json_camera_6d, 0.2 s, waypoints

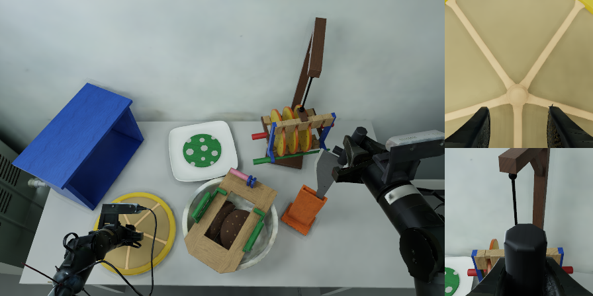R 248 -11 557, -15 -66 74, 99 -15 7, 20. L -280 240 862, 4 10 99, 100 3 -4, 35. Camera 944, -2 -51 -86
{"right": {"position": [0.248, -0.011, 0.557], "rotation": [-0.061, -0.737, -0.673, 0.986, -0.148, 0.072], "gripper": 0.020}, "left": {"position": [-0.280, 0.240, 0.862], "rotation": [0.032, -0.994, 0.100, 0.999, 0.028, -0.043], "gripper": 0.035}}

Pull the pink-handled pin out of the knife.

{"right": {"position": [0.248, -0.006, 0.556], "rotation": [-0.066, -0.727, -0.684, 0.987, -0.150, 0.064], "gripper": 0.000}, "left": {"position": [-0.280, 0.240, 0.862], "rotation": [0.033, -0.994, 0.100, 0.999, 0.029, -0.044], "gripper": 0.036}}
